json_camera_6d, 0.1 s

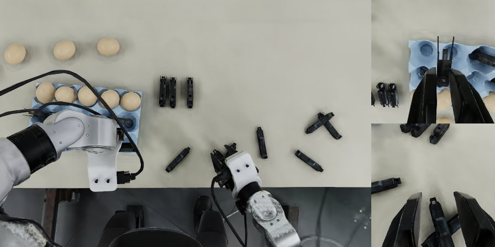R 77 66 833, -46 -65 61, 87 -46 16, 33. L -152 46 757, -6 18 98, -100 0 -6, 13. Camera 864, 6 -17 -98
{"right": {"position": [0.077, 0.066, 0.833], "rotation": [-0.176, -0.600, -0.780, 0.873, -0.462, 0.158], "gripper": 0.033}, "left": {"position": [-0.152, 0.046, 0.757], "rotation": [0.011, 0.983, -0.184, -0.998, 0.000, -0.060], "gripper": 0.013}}

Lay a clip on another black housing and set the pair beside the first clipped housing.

{"right": {"position": [0.094, 0.077, 0.824], "rotation": [-0.207, -0.535, -0.819, 0.823, -0.547, 0.150], "gripper": 0.033}, "left": {"position": [-0.152, 0.047, 0.757], "rotation": [0.011, 0.983, -0.185, -0.998, 0.000, -0.060], "gripper": 0.000}}
